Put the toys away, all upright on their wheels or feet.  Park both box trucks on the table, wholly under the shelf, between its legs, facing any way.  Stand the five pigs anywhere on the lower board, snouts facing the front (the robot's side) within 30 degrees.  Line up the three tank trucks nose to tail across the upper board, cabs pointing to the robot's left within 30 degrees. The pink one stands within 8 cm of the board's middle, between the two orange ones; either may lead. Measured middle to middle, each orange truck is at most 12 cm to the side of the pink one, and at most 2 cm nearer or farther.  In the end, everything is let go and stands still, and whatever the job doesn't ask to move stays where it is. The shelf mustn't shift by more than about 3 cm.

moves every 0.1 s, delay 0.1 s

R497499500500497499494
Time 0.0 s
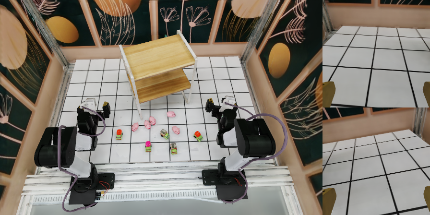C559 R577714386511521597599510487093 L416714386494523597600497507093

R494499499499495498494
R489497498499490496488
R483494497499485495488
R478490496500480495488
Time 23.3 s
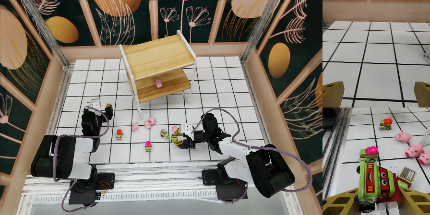C559 R514718336408539509509498600035 L423715384497528596600498504074

R511492545499520501500 L525507484484496500488
R511492546501520501500 L527507483483496500488
R511492549503521502500 L526509479484495501491
R511493550505521502500 L523512475484494501500
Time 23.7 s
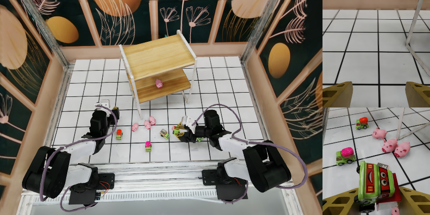C559 R518718347412540525528503596035 L436715378501541591600498500053

R512495552505521503500 L524512472485495502500
R512497554507522503500 L523508472491494502500
R513497556508522503500 L523505473497494502500
R513498555509522503500 L522504474500493502500
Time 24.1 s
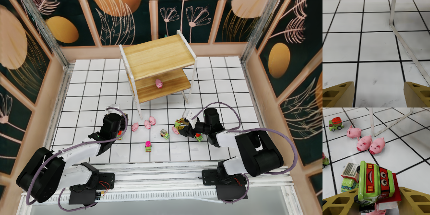C559 R520723357417541538544506590035 L448719370503552585600499497051

R513499557510523503500 L522503478506492501500
R512499556510523503500 L521504482509492502500
R511499553510522503500 L519502487511492501500
R509491543511517504500 L510495495511491499500
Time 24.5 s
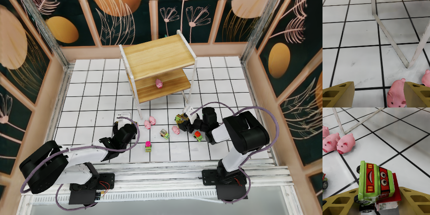C559 R523729369426542552559505581035 L459723361504551586600502494051

R505489538511515504500 L508493499511492498500
R502488534510514503500 L508494501510493497500
R500491532508513503500 L511497500509495498500
R499492527507512502500 L510497501508496498500
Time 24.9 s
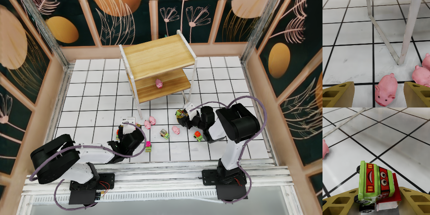C559 R524731377432539562568503573035 L463725359502545589600503497051

R499492523507510502500 L508494502508496498500
R499492520506509502500 L505495504506496497500
R498492519506509502500 L503497506504496498500
R497492518506508502500 L501499507502497498500
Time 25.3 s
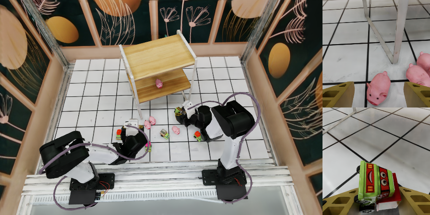C559 R523732381436538567573502569035 L466726358502542591600502497051

R497492517505508502500 L500500507501498499500
R498492516505508502500 L501499507
R500491514505507502500 L501500505
R501492512505506502500 L502500504
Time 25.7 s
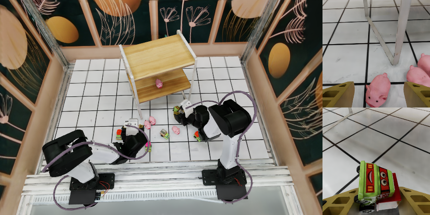C559 R522733383438538569575501566035 L465727359501542591600501498051

R502491511504505502500 L502499503
R501491510504504502500 L501499503
R501491510505504502500 L501499503
R501491509505504502500 L501499502
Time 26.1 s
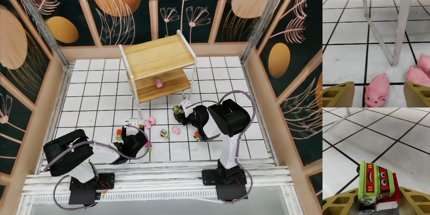C559 R522733384439537570576501565035 L466727359501542591600500498051

R501492508504503501500 L501499502
R500494505503502501500 L501498502
R500496503 L501498502
R500498501
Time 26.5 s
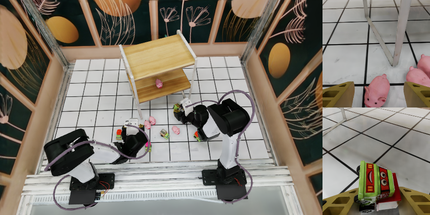C559 R522731386441534573578500563035 L466727360501542591600501498051

hold
hold
R500502499
R500502499
R500502499
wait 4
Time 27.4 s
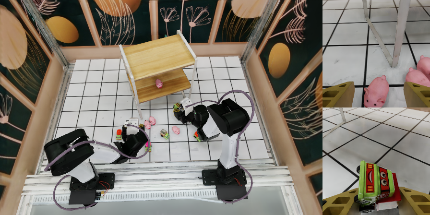C559 R522730386441533574578500563035 L466727360501541591600501498051

R500494499498499498500
R500487499496499497500
R501479499493499494500
R502470499491498491500
R511477493486497487500
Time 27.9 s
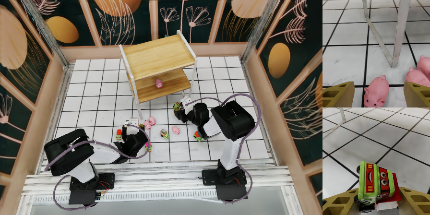C559 R522729386442537572578501563035 L466727360501541591600501498051

R521491483480496482500
R533509472475496479500
R541518466472495478500
R545519461471494478500
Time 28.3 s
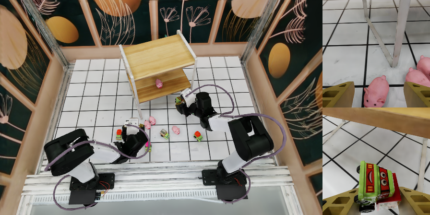C559 R526717386446551567577498564035 L466727360501541591600501498051

R544515459472493478500
R542510456473492479500
R542507455474492480500
R543506454474492480500
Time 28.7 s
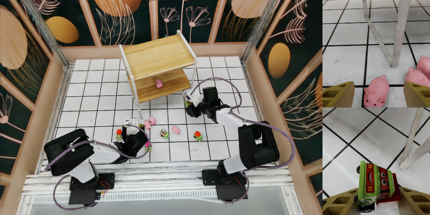C559 R538720380458575551575497566035 L466727360501541591600501498051

R545504453475493479500
R546503453475493479500
R547502452475493478500
R548502452475494478500
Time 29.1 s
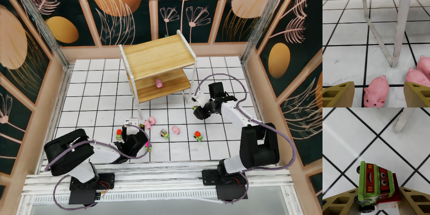C559 R550720373471589534572497569035 L466727360501541591600501498051

R547504452474494478500
R536506458478495484500
R533506460478495484500
R530503462479495485500
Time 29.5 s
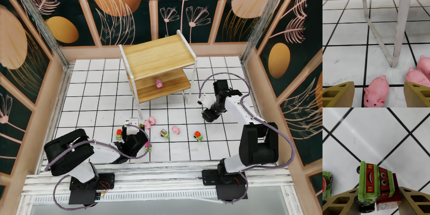C559 R560720367486597521570495572035 L466727360501541591600501498051

R529501466480496486500
R527501467480497485500
R524502468480497485500
R521502470480497486500
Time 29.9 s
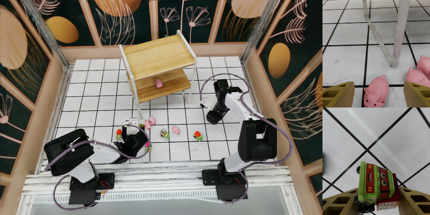C559 R567721363499600508567494574035 L466727360501541591600501498051

R517503472480497485500
R513504474479496484500
R508502475481496487500
R507501476482498487500
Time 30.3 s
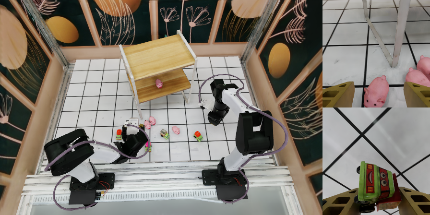C559 R570723362511599498565494576035 L466727360501541591600501498051

R508500476482500486500
R507499477483500486500
R508499476483500488500
R509496475486501491500
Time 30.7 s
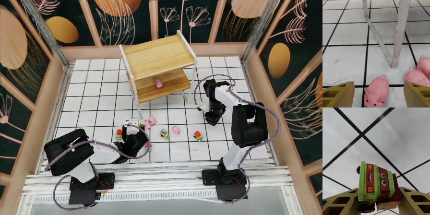C559 R570727362522597490562494578035 L466727360501541591600501498051

R510493476487501493500
R508492476488501495500
R507492476489500495500
R507493476489500496500
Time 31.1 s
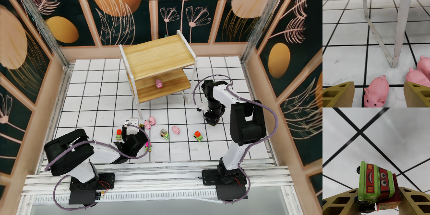C559 R570727362525596487562494578035 L466727360501541591600501498051

R507493476489500496500
R506493477489500497500
R505494480490500497500
R504495484492500498500
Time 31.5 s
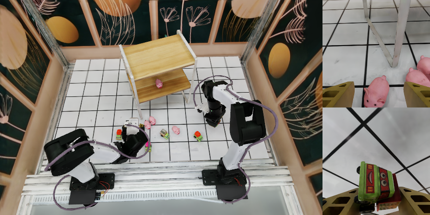C559 R571726359527595484562496578035 L466727360501541591600501499051

R503496488494500499500
R501498492496500499500
R501499495
hold
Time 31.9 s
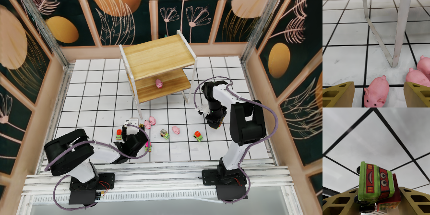C559 R572725356529593478562499578035 L466727360501541591600501499051

hold
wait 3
R498510501
R496519502
R495527502
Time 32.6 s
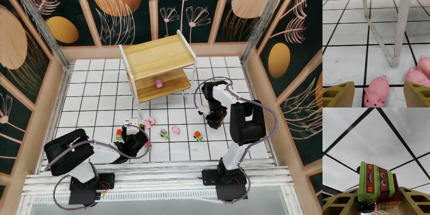C559 R572725355529593477562500578035 L466727360501541591600501499051

R494534503
R495531502
R496526504502501501500
R497517503
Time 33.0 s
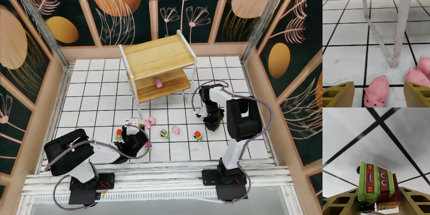C559 R571732355530592476562501579035 L466727360501541591600501499051

R498512502
R499509500
R499508498
R499508497
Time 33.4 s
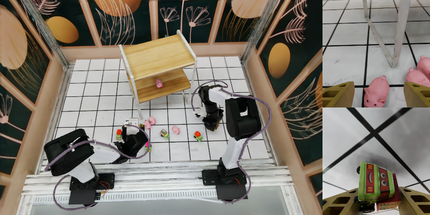C559 R570734357530593477562499578035 L466727360501541591600501499051

R499508497
R499506498499501501519
R499504500500501501519
R498503500500500501513
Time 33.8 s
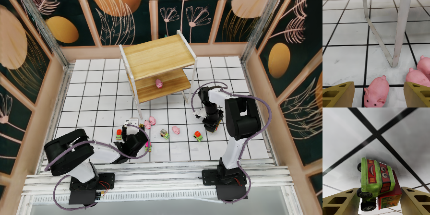C559 R571736356530593477562499578047 L466727360501541591600501499051

hold
hold
hold
hold
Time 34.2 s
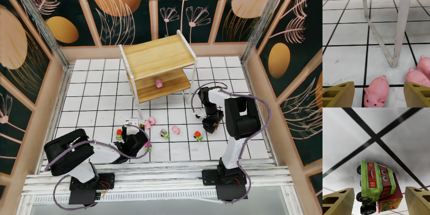C559 R571736357530593477562499578053 L466727360501541591600501499051

hold
R500491499500501501500
R500483499
R500478499499507500500
R500472500499512500500
R500470502500518499500
R500472500500522499500
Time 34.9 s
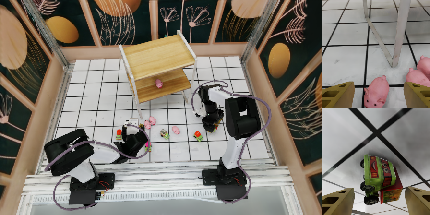C559 R570733357528593475566500575053 L466727360501541591600501499051

R502475496498525499500
R503478494497527499500
R502481494496528499500
R500484494496528499500
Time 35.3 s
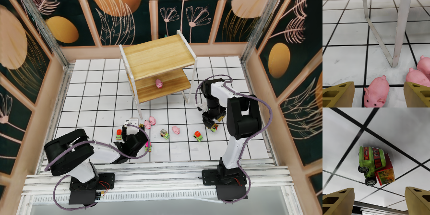C559 R569728358522593471581499559053 L466727360501541591600501499051

R498488494495529499500
R497491495495530499500
R496494496495530500500
R495497496496530500500
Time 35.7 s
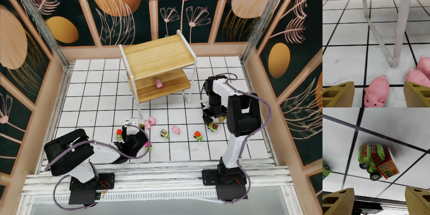C559 R568726357516592465592499539053 L466727360501541591600501499051

R494497497496530500500
R494496498496530500500
R495494499496531500500
R496493500497531501500
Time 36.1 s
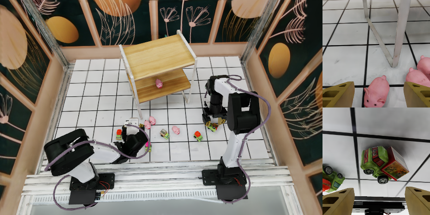C559 R567728357504591460600500509053 L466727360501541591600501499051

R497491500497531501500
R498490500496530501500
R499488500496530501500
R500487500496530501500
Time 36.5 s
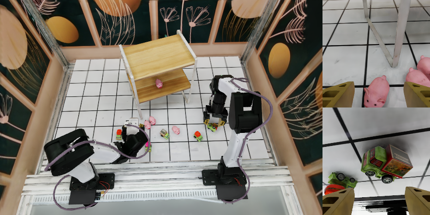C559 R566728357492591459598500481053 L466727360501541591600501499051

R501486500497530502500
R501485500497529502500
R502488501497526502514
R502492502498523502514
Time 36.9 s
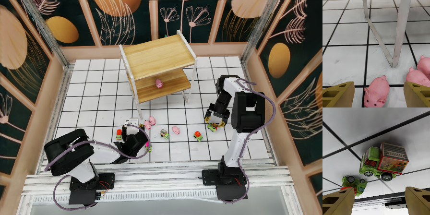C559 R567727358480590461589500455057 L466727360501541591600501499051

R502492501499516501507
R502495501499512501500
R502498502500509501500
R503501503500508501500
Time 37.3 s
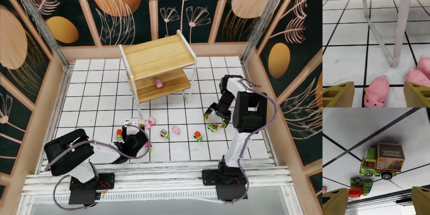C559 R567727358474589462582499443067 L466727360501541591600501499051

R504504503500507501500
R504503502500506501500
R503502501500504501500
R502501500499503501500
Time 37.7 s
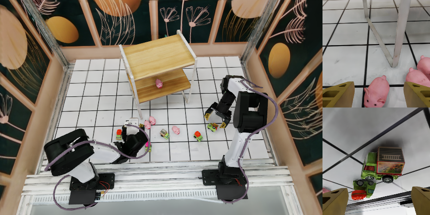C559 R568727359472589464579500439067 L466727360501541591600501499051

R502501500
R502500499
R502500499
hold
hold
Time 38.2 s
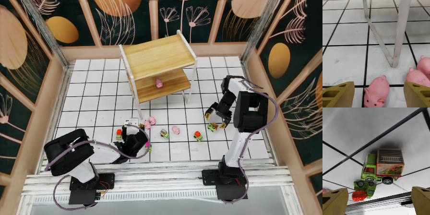C559 R568728359472589465578500438067 L466727360501541591600501499051

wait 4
R499509498500501500500
R498518496500502500500
R497525496
R497527499
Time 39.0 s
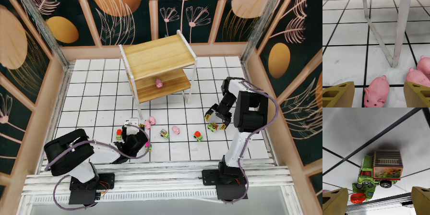C559 R568729358470588464577500436067 L466727360501541591600501499051

R499523505
R499519506504500500500
R499513507504500500500
R499508505
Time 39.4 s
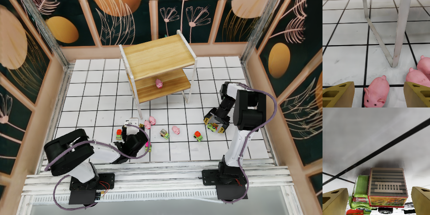C559 R567737356470588463576499435067 L466727360501541591600501499051

R499504504
R499503503
R500503502501499500494
R500502502501499500494
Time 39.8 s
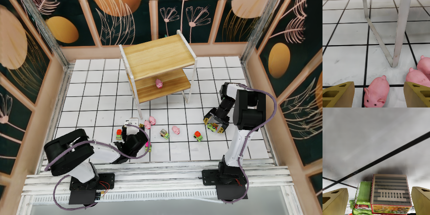C559 R567738357469588464576500435066 L466727360501541591600501499051

R499502502501499500488
R499501501501499500488
R500501501501499500488
R500500500500499500488
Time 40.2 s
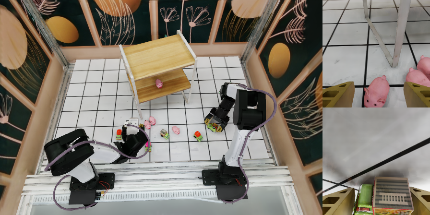C559 R567738358469589465576501435051 L466727360501541591600501499051

R500500500500499500488
R499500500500499500488
R500500500500500500494
R500500500500500500494
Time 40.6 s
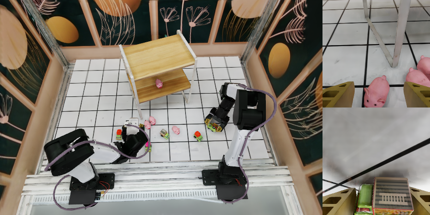C559 R567738358469589465576501435049 L466727360501541591600501499051

R500500500500500500494
R500500500500500500504
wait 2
R500492500
R500483500
R500477500504496497500
R500471500507493495500
R501468502512489492500
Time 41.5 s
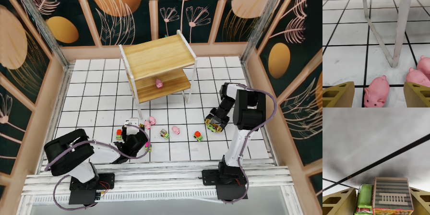C559 R567738357469588464576500435049 L466727360501541591600501499051

R502468501514487489500
R503473498515485488500
R505479495515484488500
R505483498517484488500
